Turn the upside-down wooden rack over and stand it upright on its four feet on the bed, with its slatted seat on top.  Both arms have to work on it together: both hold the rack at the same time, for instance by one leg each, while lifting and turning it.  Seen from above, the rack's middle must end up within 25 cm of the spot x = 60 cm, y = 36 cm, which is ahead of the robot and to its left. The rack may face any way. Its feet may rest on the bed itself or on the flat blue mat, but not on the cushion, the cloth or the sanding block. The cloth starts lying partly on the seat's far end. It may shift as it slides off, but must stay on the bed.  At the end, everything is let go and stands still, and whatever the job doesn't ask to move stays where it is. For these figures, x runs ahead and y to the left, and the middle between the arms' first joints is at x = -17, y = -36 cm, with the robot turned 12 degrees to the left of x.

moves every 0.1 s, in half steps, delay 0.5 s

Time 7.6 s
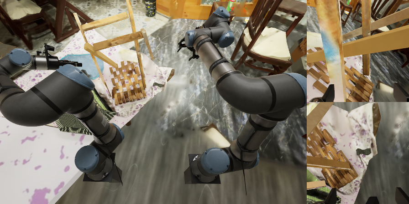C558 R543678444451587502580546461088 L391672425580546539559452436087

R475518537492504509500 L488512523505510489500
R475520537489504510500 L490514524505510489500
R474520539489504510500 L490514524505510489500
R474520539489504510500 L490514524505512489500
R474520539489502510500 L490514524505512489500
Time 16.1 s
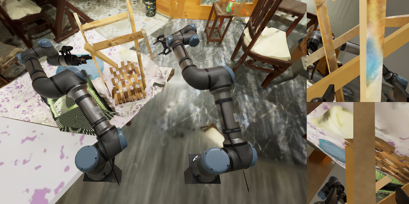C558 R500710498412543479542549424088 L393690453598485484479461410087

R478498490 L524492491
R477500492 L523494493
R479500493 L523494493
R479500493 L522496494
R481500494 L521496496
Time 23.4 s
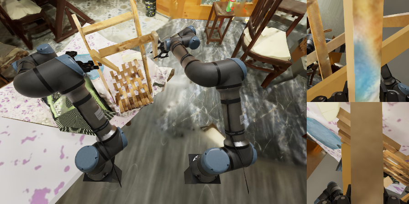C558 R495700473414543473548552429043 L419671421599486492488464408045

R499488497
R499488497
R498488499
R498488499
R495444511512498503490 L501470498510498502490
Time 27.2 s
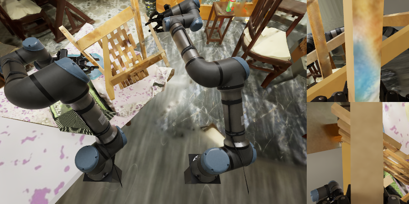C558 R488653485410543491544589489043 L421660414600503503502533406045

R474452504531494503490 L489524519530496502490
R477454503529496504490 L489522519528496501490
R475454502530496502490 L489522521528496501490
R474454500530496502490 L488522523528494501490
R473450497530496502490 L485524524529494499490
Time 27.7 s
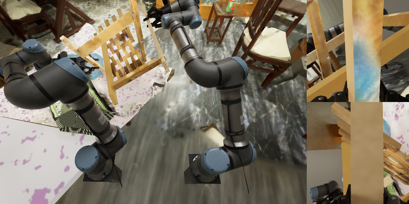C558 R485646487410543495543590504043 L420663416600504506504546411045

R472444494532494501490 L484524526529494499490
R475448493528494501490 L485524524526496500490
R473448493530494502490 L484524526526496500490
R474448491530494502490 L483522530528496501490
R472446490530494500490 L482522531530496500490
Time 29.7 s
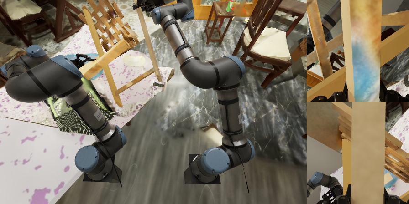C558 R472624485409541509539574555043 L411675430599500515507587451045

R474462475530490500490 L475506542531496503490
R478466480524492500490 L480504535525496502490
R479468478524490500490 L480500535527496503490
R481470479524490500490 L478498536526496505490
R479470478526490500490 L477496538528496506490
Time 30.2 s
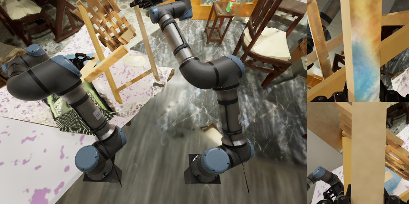C558 R468619483409540511536565567043 L407677436599499516507594466045

R479468478529488499490 L475496542530496506490
R483474479524490500490 L479496534524498506490
R483474479526490500490 L479494534525498507490
R485476480525490502490 L479492534525496507490
R485476478527490503490 L476490535527496507490
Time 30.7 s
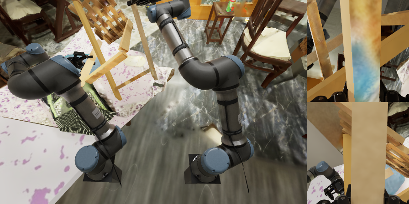C558 R465615480408538512533555577043 L404678441598498518505598480045

R485476478527490503490 L474488539529496508490
R486478481523490501490 L477488533525496509490
R488480482523490501490 L477486533525496509490
R488482482523490501490 L476484531524496510490
R489482480525490502490 L473482532526494511490
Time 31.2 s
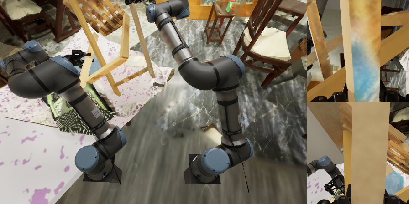C558 R463612478408537512529545585043 L400677446598499519502600494045

R489482480527490503490 L472480534526494511490
R491484481524490504490 L474480530524496510490
R492484483524490504490 L473480532524496510490
R492486483524490504490 L474478530524496510490
R492488483524490504490 L471476531525494513490
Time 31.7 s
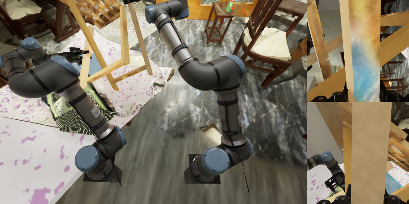C558 R461609476407535512525535590043 L397675450598501521498600507045

R494488484524490504490 L471474531525494513490
R494490484524492506490 L472476529523494512490
R493490486524492506490 L472474529523494512490
R495492487524492506490 L471474527523494512490
R494494489524492506490 L471472527524494515490
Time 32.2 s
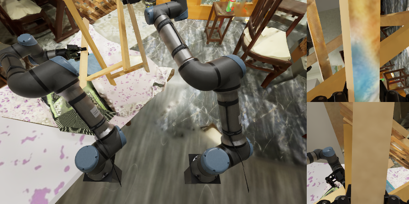C558 R460607474406531512519523595043 L392672455597504524491598520045

R494494489524492506490 L468470528524494515490
R494494489524492506490 L469470526524496515490
R496496489524492506490 L469470526524496515490
R495500491524492506490 L469470526524496515490
R494502493524492506490 L467470525521494516490
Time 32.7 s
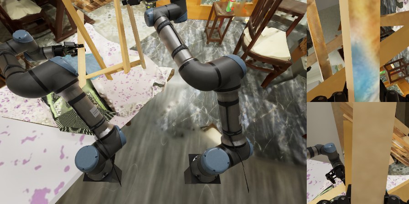C558 R459607472405528511515513598043 L388669459596506528485594531045

R495504496523492508490 L467470525521494516490
R495506496523492508490 L465470524521494516490
R495504496517494505490 L474474519519496512490
R497504497517494505490 L472472519519496512490
R496506498517496505490 L473472517519496512490
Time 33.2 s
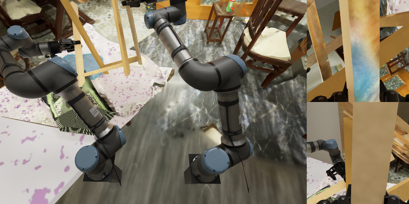C558 R459606471403524510511501599043 L383664463594510532476587542045

R496508500519496506490 L470470518520494515490
R495512502521496507490 L468470519520494515490
R493512501523494508490 L467468521521494516490
R496508500518496508490 L473470517518496514490
R493510501518496508490 L471470516518496514490
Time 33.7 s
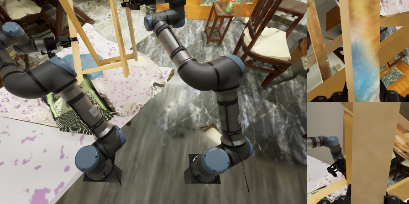C558 R458607470402519509507491599043 L379660466593514535469581550045

R493510501518496508490 L471470516518496514490
R490514502520496509490 L469470517519496517490
R490514502520496509490 L467468516521496518490
R488516503522496510490 L465466515521496518490
R490512502518496508490 L470472513518496514490
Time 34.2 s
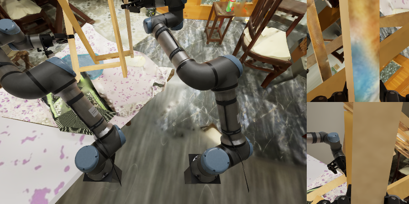C558 R457609470402515508505481598043 L374656469590517539462573557045

R488514503518498508490 L470472513518496514490
R486518503518498508490 L468474512518496514490
R485520504520498509490 L465472515519496517490
R482524505522498510490 L461472514521496518490
R480524506522498510490 L461470516521496518490
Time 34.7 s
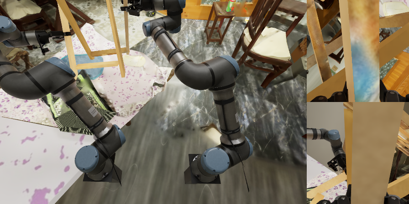C558 R456611471401510507504473596043 L370653471588520543455564562045

R483520504518498508490 L468476512518496514490
R481522505517498507490 L468482512516496513490
R479526504517498507490 L467488512514496513490
R476530505517498507490 L464490513514498513490
R473532506518500508490 L462490512516498513490
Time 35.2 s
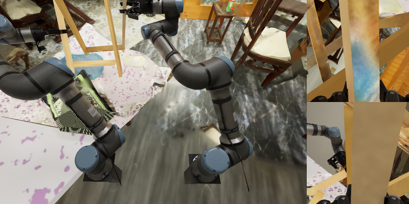C558 R453614471400505507504464593043 L365649473586523546449555567045

R472534505518500510490 L459492513516498513490
R471536507518500510490 L459498513517498512490
R473534508516500509490 L462498512515498511490
R473534506515500506490 L465506511513498510490
R472534505513500506490 L467514510512498507490
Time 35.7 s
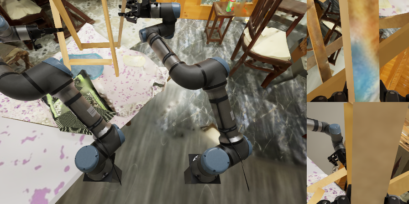C558 R450618472400501506505456590043 L359647475583525550444545570045

R472536505512500503490 L467522510510498507490
R470536504510500502490 L467526510509500504490
R470536504510500502490 L467530510509500504490
R469536502510500502490 L467530510509500504490
R471536502509500504490 L467530510509500504490
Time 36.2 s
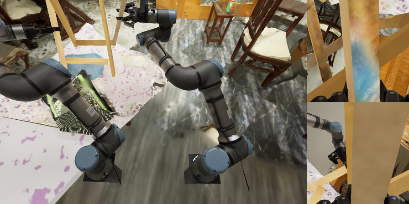C558 R446624473400496505507449586043 L354646476581526553441536572045

R471534502509500504490 L468528508509500504490
R477526503507500503490 L475522507508500501490
R480522502506500501490 L478524506
R481520503 L482526505
R481520503 L482528505
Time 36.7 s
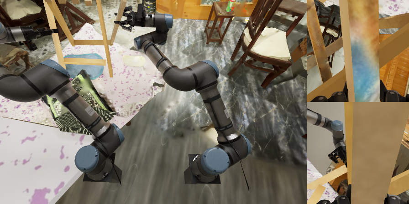C558 R442630473400495505507445584043 L349650477580525554440531574045

R484520502504500500490 L485530504503500499490
R484518502 L485528504
R485516500 L487526505
R487514501504500500490 L488524503503500497490
R488512502 L489522504
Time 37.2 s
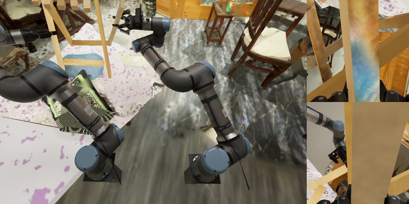C558 R438635474400494504507443582043 L345654478580524555440528575045

R488510502 L489520504
R490508502 L492518503
R491508500503502499490 L492516503
R491506500 L492516503
R493506501 L494514504
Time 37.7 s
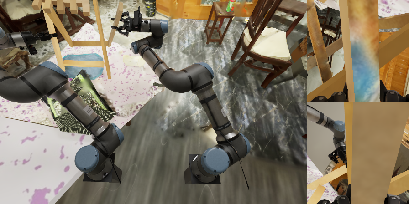C558 R436638474400494504507442581043 L343658479580523556440527575045

R494504499 L495512502
R494498499 L497510503
R494498498 L497510503
R494498498503500499490 L497510503501500498490
R494498498 L497510503
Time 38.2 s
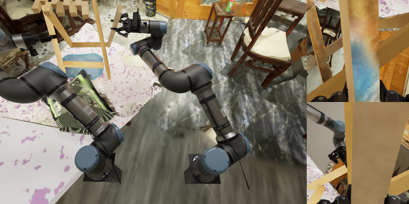C558 R434640474400495504507441581043 L342660479580522556440527575045

R496500500 L497510503
R496500500 L497508503
R496500500 L497508503
R496500500 L495508502
R496500500 L495508502
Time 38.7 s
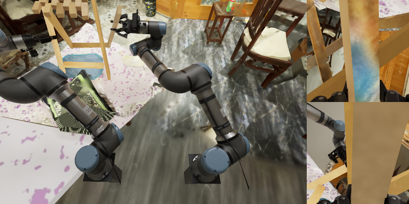C558 R434641474400495504507441580043 L341662479580522556440527575045

R496500500 L495510502
R496500500 L495510502
R496500498 L497508501
L497506501
L499504502
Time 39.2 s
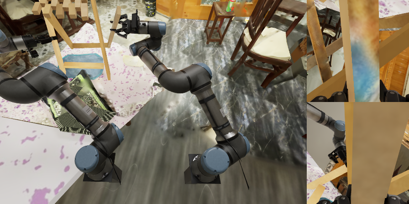C558 R433642474400496504506441580043 L340663479580521556440528575045

L499504502
L499504502
L499504502
hold
hold
